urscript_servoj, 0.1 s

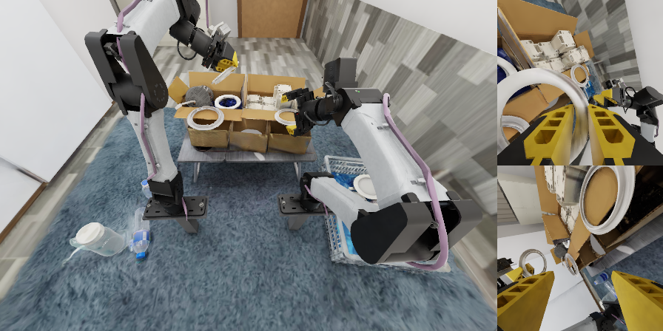R joints 1 38 45 -47 -26 73, 217 -152 471, 68 45 -58, -51 -28 -81, 78. L joints -12 107 120 -83 53 3, 350 25 568, 5 -83 -56, -44 -52 73, 17. Camera -248 -3 799, 61 -3 -79, -3 -100 2
servoj([0.0161, 0.6635, 0.7776, -0.8154, -0.4617, 1.2702]) # right
rq_move(44) # right
servoj([-0.2036, 1.8733, 2.1006, -1.4409, 0.9235, 0.0500]) # left
rq_move(208) # left

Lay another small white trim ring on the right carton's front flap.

servoj([0.0088, 0.5433, 0.5770, -0.4540, -0.6669, 1.4618]) # right
servoj([-0.2104, 1.7651, 1.8552, -1.1804, 1.0715, -0.3280]) # left
rq_move(228) # left
